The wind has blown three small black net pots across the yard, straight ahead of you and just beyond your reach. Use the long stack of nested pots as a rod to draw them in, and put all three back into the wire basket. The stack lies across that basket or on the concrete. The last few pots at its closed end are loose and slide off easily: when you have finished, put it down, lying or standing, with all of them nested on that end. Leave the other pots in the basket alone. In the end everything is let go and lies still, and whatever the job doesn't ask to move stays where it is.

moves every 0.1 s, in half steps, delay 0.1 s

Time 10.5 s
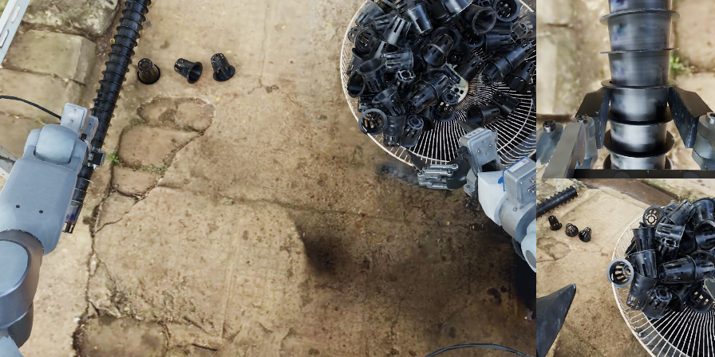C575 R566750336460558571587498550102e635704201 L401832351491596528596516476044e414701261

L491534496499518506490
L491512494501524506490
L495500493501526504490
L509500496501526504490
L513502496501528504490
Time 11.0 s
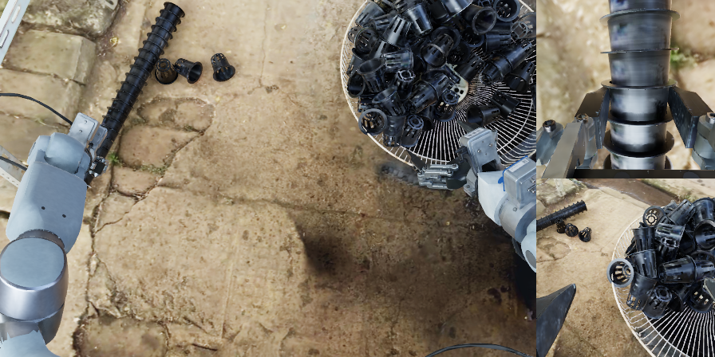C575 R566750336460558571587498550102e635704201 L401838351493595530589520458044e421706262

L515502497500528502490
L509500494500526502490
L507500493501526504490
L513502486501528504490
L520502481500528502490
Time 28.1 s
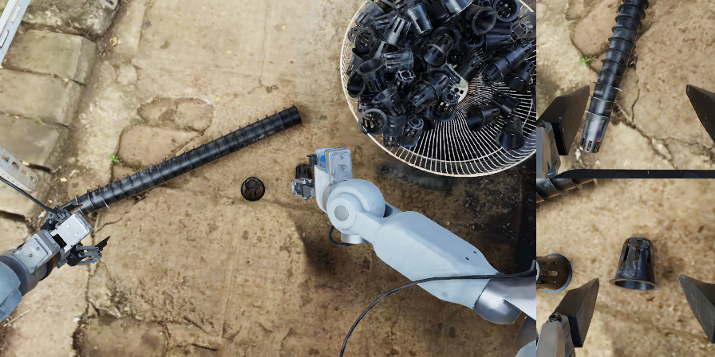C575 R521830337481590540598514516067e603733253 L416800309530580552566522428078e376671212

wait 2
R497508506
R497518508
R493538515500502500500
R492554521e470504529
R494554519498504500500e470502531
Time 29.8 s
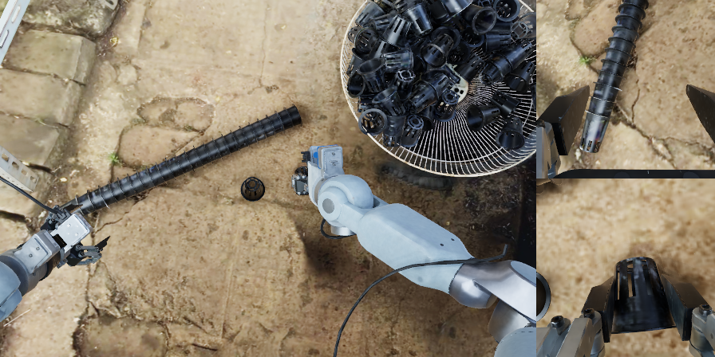C575 R519844343481590540598514514039e595735259 L416800309530580552566522428078e376671212

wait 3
R501482496
R502462490
R506418481502502498490
R509386473505504497490
R513364476511510496490
R522358478516516493490
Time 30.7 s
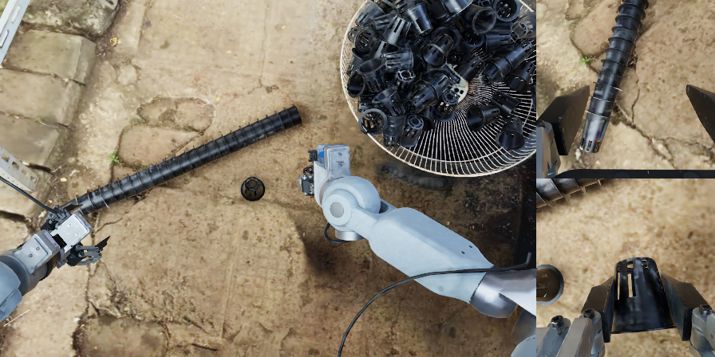C575 R524827339487590542599509511039e603733255 L416800309530580552566522428078e376671212

R527360476516516491490e538484479
R527360474516516491490e529486485
R540364481516518491490
R550372481516518493490
R579390492516518491490
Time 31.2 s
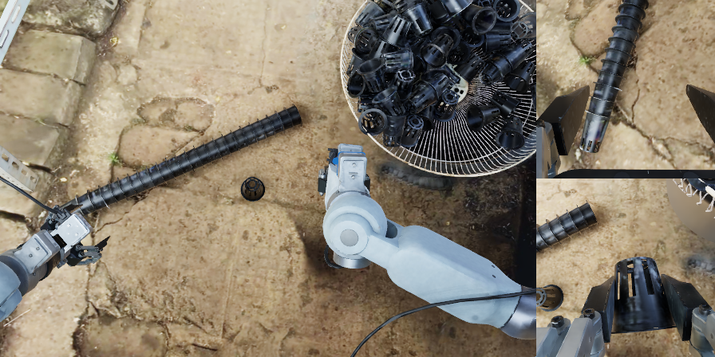C575 R536792334505583555600498494039e612729249 L416800309530580552566522428078e376671212

R596406497514516490490
R618434509510516492490
R625456515507514493490e568448462
R635478520507512493490e569440454
R636494521505510495490
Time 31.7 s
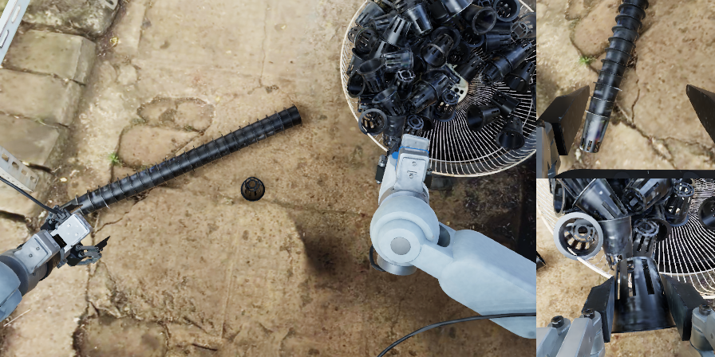C575 R564775336520576561597491479039e627717243 L416800309530580552566522428078e376671212

R642500524505512495490
R642504526503512494490
R626528525496502499490
R613548529491494504490
R583572523484486509490e522452492
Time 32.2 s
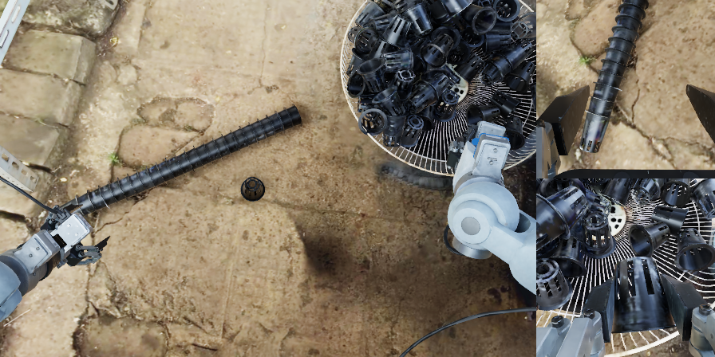C575 R596778343522576561596491475039e642697238 L416800309530580552566522428078e376671212

R551584521479480513490e505488497
R530578514482482511490
R522562514486486510490
R511544508489490506490
R511528506493496503490
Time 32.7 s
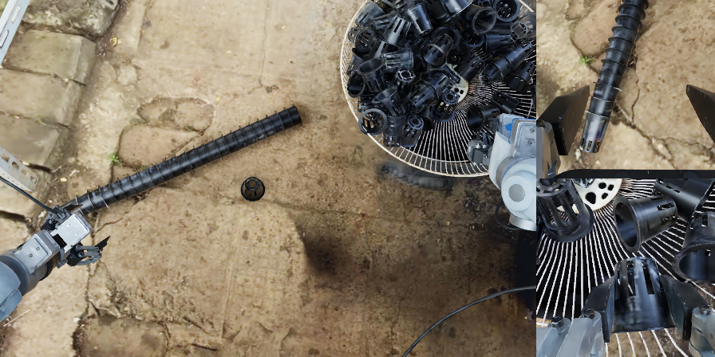C575 R604795348505585552600499492039e644692238 L416800309530580552566522428078e376671212

R506518499496498501516
R505512493496500499516e503492509
R504510491498500500514e503490507
hold
hold
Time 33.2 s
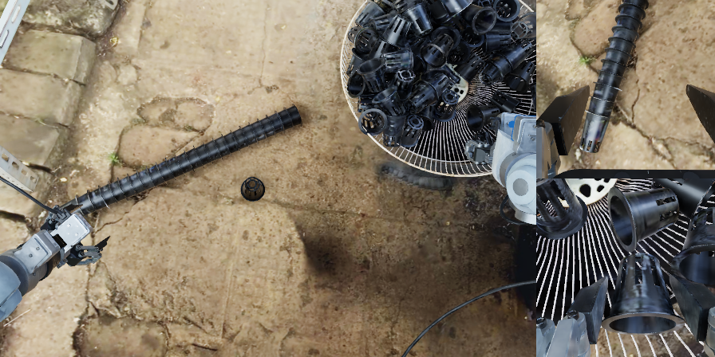C575 R605798348503586550600500494053e644692240 L416800309530580552566522428078e376671212

hold
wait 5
R499484494505504495500
R500466490510508490500
R489432474521516484500
R486404463531522477500
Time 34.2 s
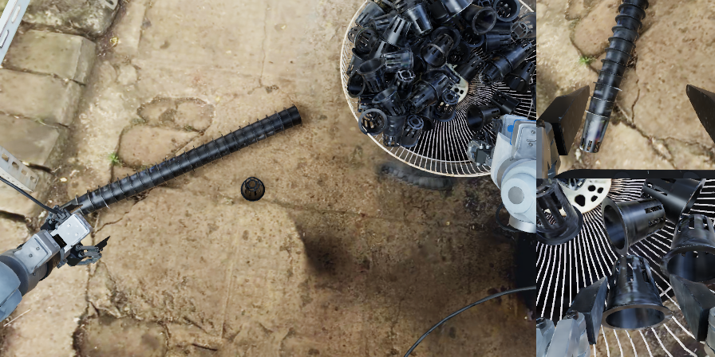C575 R607792347512582556599494487054e644691238 L416800309530580552566522428078e376671212

R435410454528512483500
R401422453523502488500
R367458462512490500500
R350486473504480509500e463580489
R354496477500478510505
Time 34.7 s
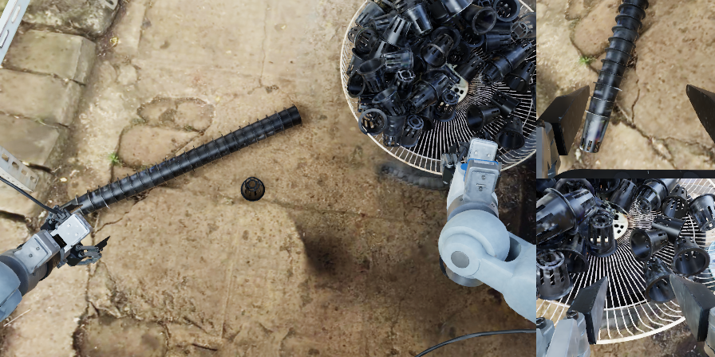C575 R588774338523567570597486481054e641699234 L416800309530580552566522428078e376671212

R358498478498478510505
R357500482500478510505
R357506480499478508500e441578501
R361524481497476508500e434576504
R365536484497478508500
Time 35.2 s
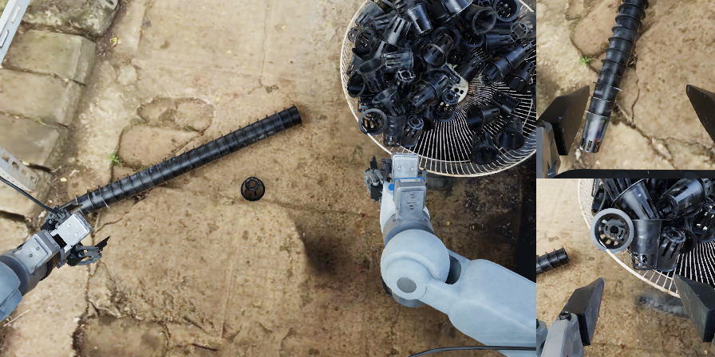C575 R551775333504568573600493501060e628718235 L416800309530580552566522428078e376671212

R377560486493478505500
R378574488491478503500
R398592492490480498500
R404604493488480500500
R418614495486482497500
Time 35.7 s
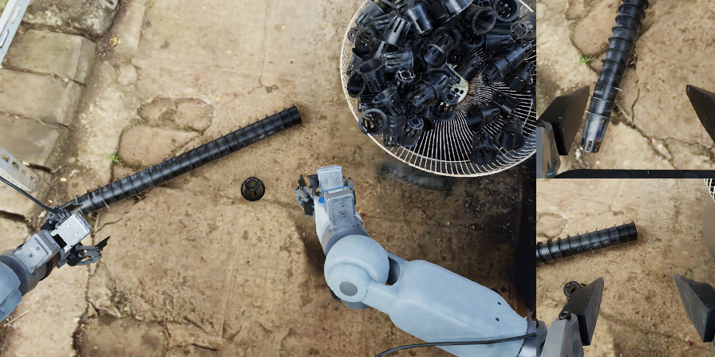C575 R520792330486573567598498521060e612732240 L416800309530580552566522428078e376671212

R423618496487482496500
R427618497489484496500e439520546
R431616500489484494500e436518547
R441598499489486494500
R453580500491488496500
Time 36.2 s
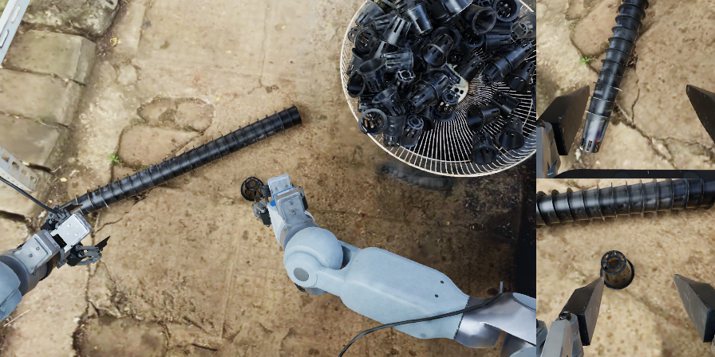C575 R499820329478579556593500536060e597738249 L416800309530580552566522428078e376671212

R471556501494492497500
R486536501
R494516501
R496504499e500496510
Re502496511
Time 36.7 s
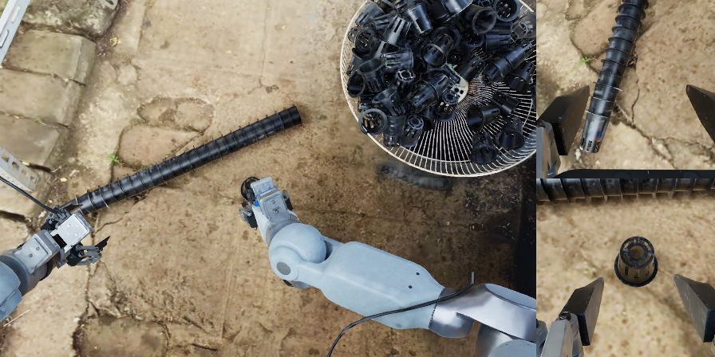C575 R493830329476582553591500541060e589740252 L416800309530580552566522428078e376671212

hold
hold
hold
R499510506
R498518512
R492536523
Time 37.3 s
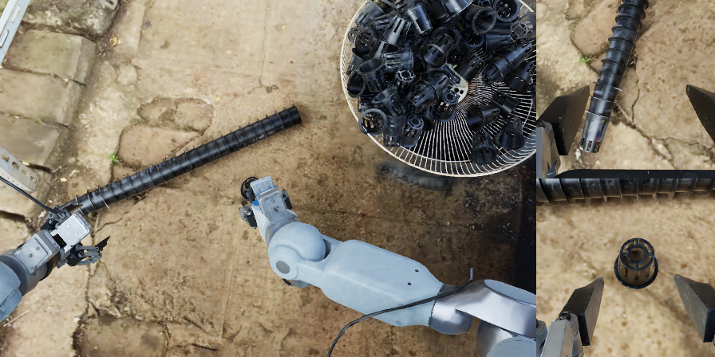C575 R493831330477582553591500541060e588739254 L416800309530580552566522428078e376671212

R488548532
R492548531
R497544528
R497530518
R498520512
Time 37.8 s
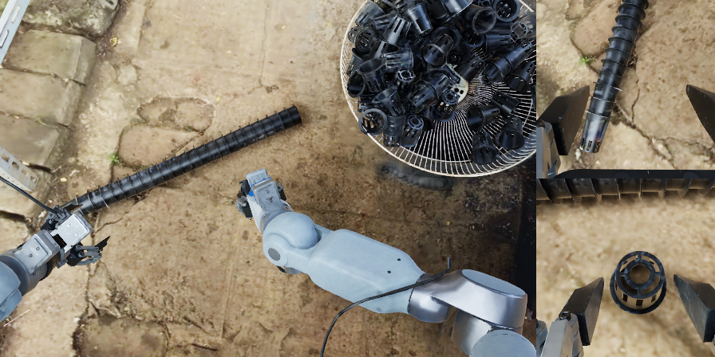C575 R490841336476582553591500541060e581740258 L416800309530580552566522428078e376671212

R497508506500498500460
R498502502500498500460e500496510
R500500500500500500460
R500500500500500500460
R500500500500500500460
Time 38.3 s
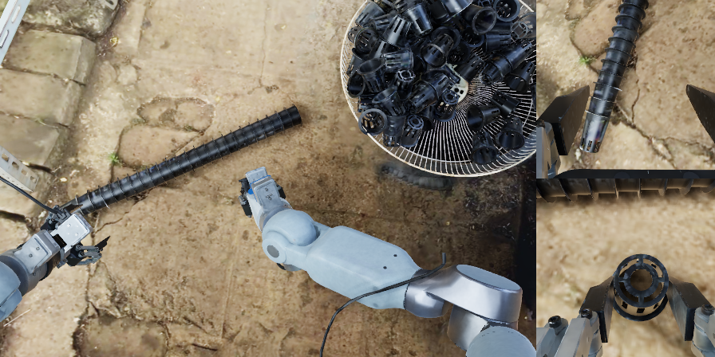C575 R490843338476582552591500541041e580739259 L416800309530580552566522428078e376671212

R500500500500500500460
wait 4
R501482494
R502462490
R509420481500502500490
R521386475500506500490
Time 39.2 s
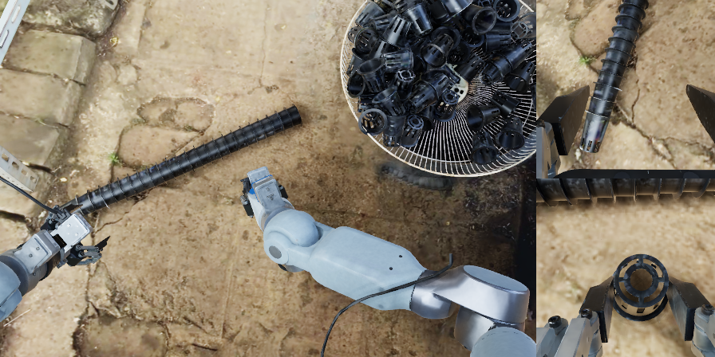C575 R492837336478582553592499540041e584739258 L416800309530580552566522428078e376671212

R542374481502512502490
R561374489504518503490
R577380492504522501490
R573378491504522501490
R576380494504520499490e558472492
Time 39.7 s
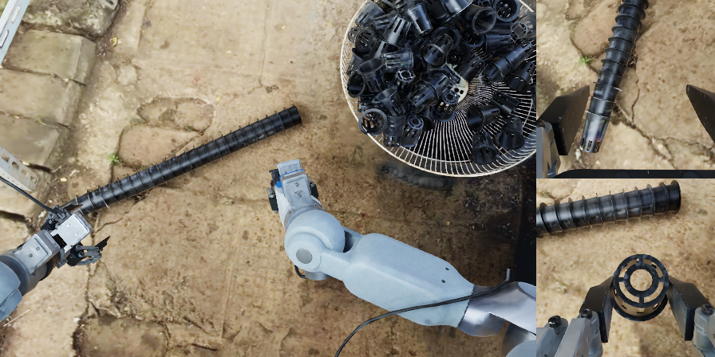C575 R510808333489582557597497525041e600735252 L416800309530580552566522428078e376671212

R580382496504520499490e559466501
R591388504504518499490
R595398505504516501490
R612418512504514501490
R619432516504510501490e597414491
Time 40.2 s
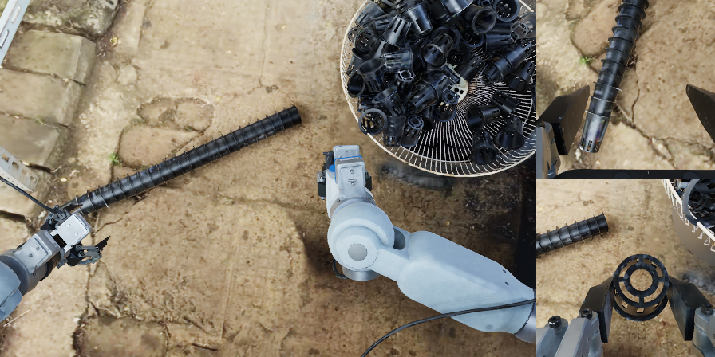C575 R535782333500581559600494507041e617725249 L416800309530580552566522428078e376671212

R632454524502506500490e608388489
R633470530
R639486531
R641496532
R628526533498498500490
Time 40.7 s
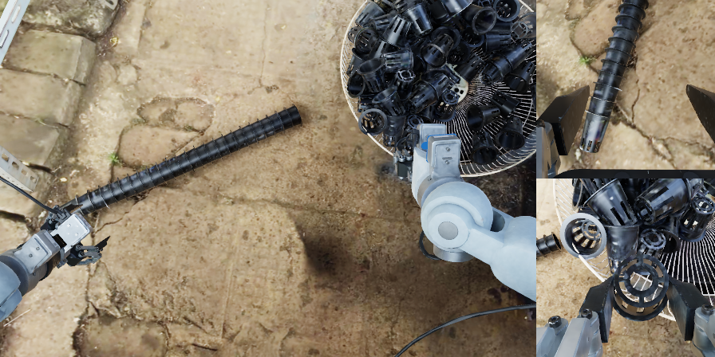C575 R568774340501580560600496504041e640697245 L416800309530580552566522428078e376671212

R616548535
R584574530500498502490
R550588527
R526584513500500502490e484560487
R512568510499500504490
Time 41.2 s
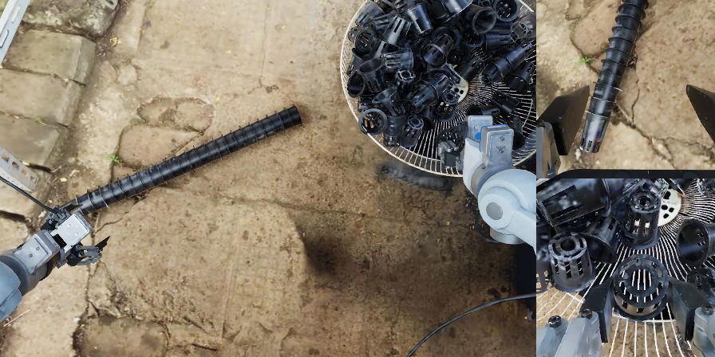C575 R587789348497580560600498507041e645686243 L416800309530580552566522428078e376671212

R509544508
R507528505
R502512502500498500516
R501510496500498500516
R501508494500500500513
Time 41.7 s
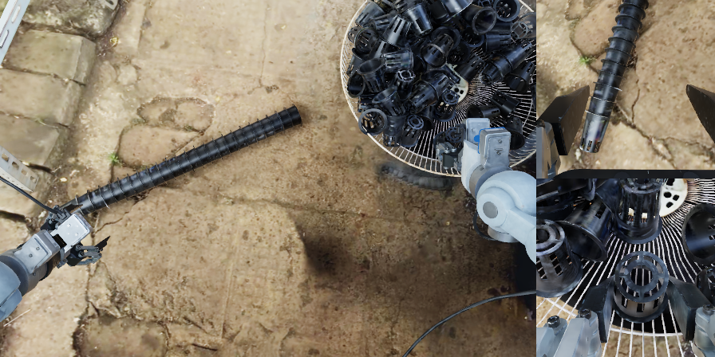C575 R588797350495580560600500508047e643693242 L416800309530580552566522428078e376671212

hold
hold
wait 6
R501488496
R501476492
R499446482
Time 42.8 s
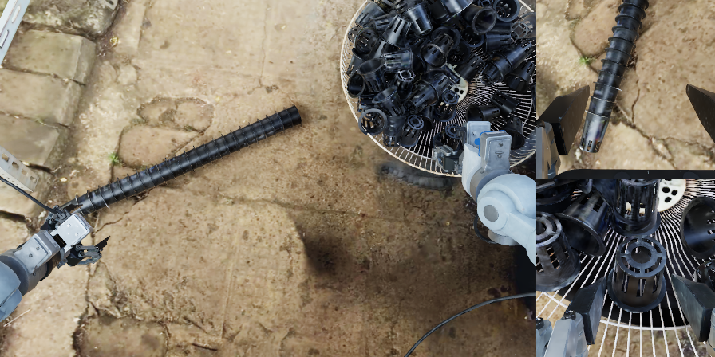C575 R589796348496580560600500507056e643690242 L416800309530580552566522428078e376671212

R499424471
R500404465512502500500
R501400460522506500500
R496420455520506502500
R495434458518506501500
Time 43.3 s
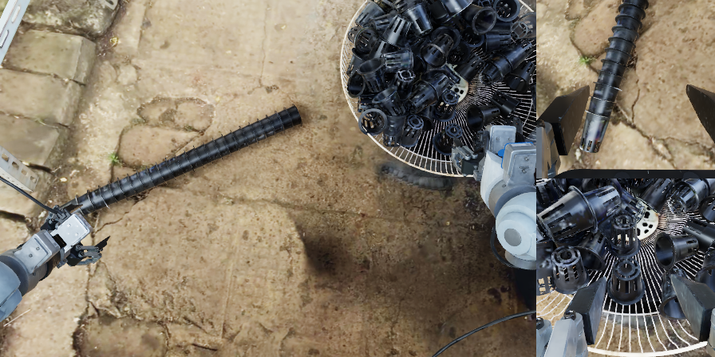C575 R592774343499572570600500502056e648665245 L416800309530580552566522428078e376671212

R498458469512504500500
R496478477506500501500
R500492488e493476515
R497500493
R496500497
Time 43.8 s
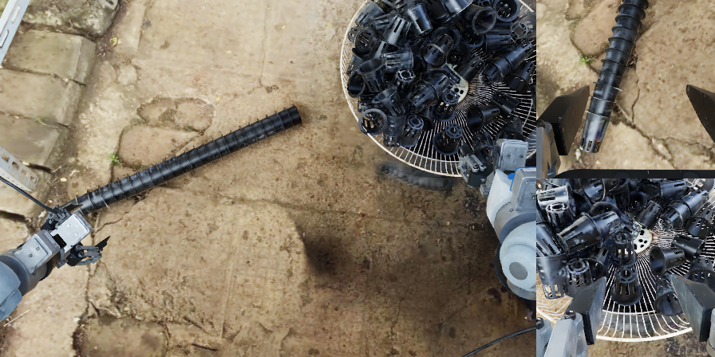C575 R592766338501565576600500499056e646649252 L416800309530580552566522428078e376671212

hold
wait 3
L488508500500502502495
L475516502497504504495
L448538505492508509480
L425552509489512514482
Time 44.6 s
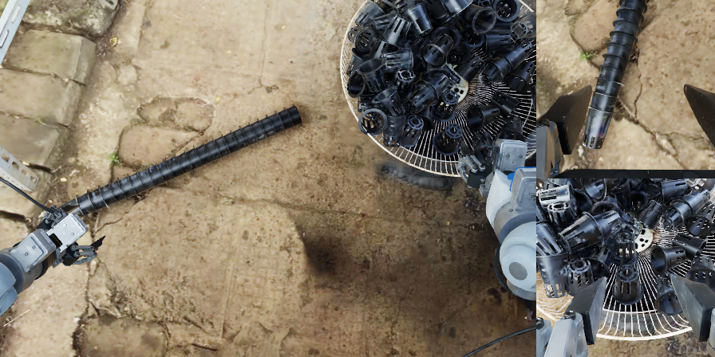C575 R592765338500565576600500499056e646649252 L412802309530581550563522426072e376672214

L407558509489512516470
L401560508489510516479
L399562508489510516469e519540542
L399562508489512516478e523548543
L403562511491510517473
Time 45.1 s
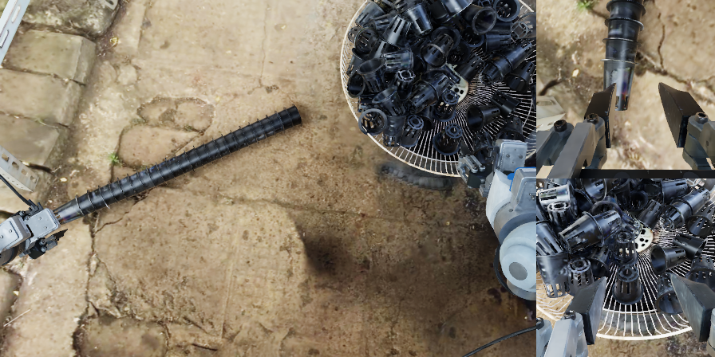C575 R592765338500565576600500499056e646649252 L391817311524589538551521417030e381679226

L404562513491510517483
L431570510492508513483
L452576509494502509491
L481574507
L492566509
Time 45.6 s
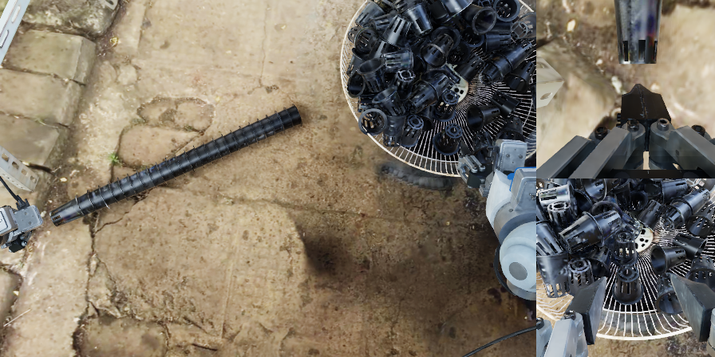C575 R592765338500565576600500499056e646649252 L377834314519593530543520412000e391694239

L501538508
L507514507
L508498510
L516498511
L517498509
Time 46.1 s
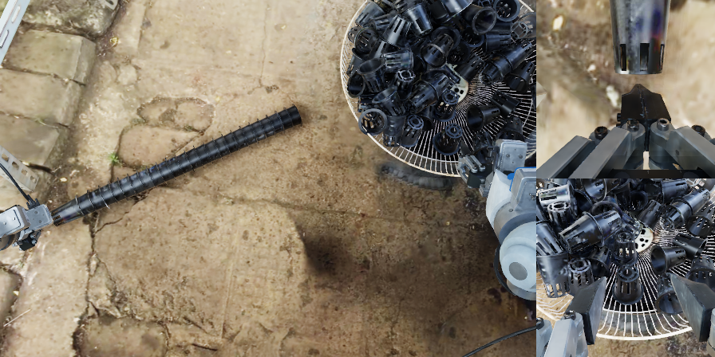C575 R592765338500565576600500499056e646649252 L379841316518594530543520412000e398702243

L513498506
L513498506
L508498503
L506498501
L506498501
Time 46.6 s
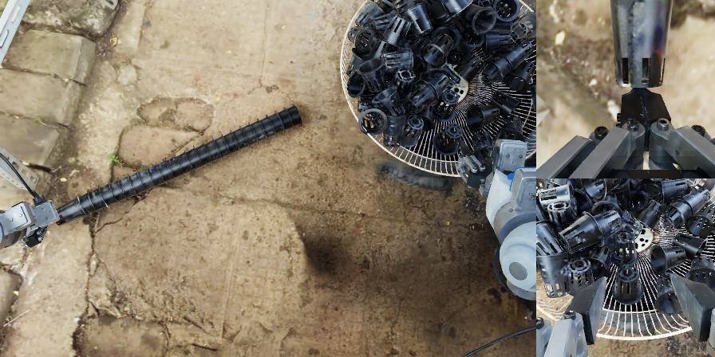C575 R592765338500565576600500499056e646649252 L381841318517594530543520412000e397701243

L496498497
L487496496
L477478482502500498514
L469462468502496498508e451464455
L495432460505492493524e426434424
